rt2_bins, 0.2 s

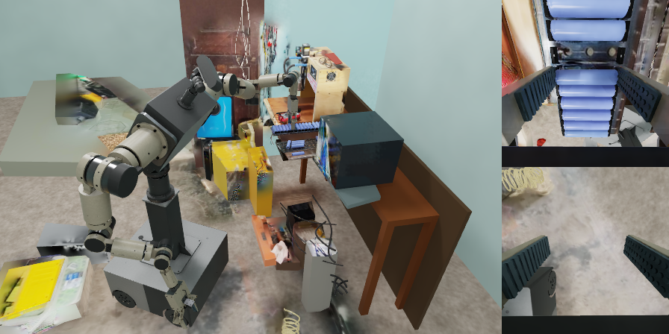R 403 -440 -237, 30 -2 -95, -2 -100 2, 76. L 468 736 71, 0 0 -100, 51 -86 0, 65. Base. Head 52 58. Camera 945 -1168 1127, -30 77 -57, 93 36 0

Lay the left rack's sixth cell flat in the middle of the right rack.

0 128 128 128 128 128 128 0 128 128 139 128 129 128 69 128 128 128 128 128
